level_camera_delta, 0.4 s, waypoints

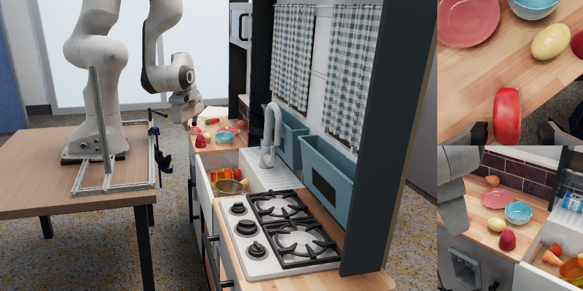R -115 458 1305, 10 99 -4, -41 0 -91, 46. Camera 494, 0 39 92, 100 1 0

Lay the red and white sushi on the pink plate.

R509516502498499499503
